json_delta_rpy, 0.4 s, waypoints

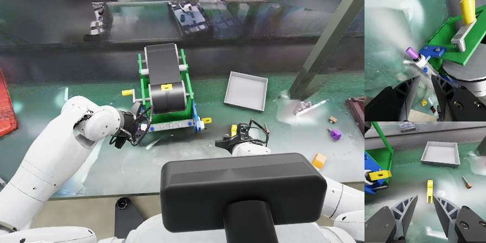R 398 -154 63, 69 -3 -72, -10 -99 -5, 35. L 418 150 143, 36 -39 -85, 70 -49 52, 35. Camera 11 48 872, 50 -3 -87, -5 -100 0

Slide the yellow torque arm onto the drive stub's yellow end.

{"right": {"position": {"x": -24.7, "y": -4.9, "z": -12.9}, "rotation": {"roll": -2.1, "pitch": 5.3, "yaw": -5.5}, "grip": 0.40}, "left": {"position": {"x": 0.1, "y": 0.2, "z": 0.0}, "rotation": {"roll": 0.0, "pitch": 0.0, "yaw": 0.1}, "grip": 0.40}}
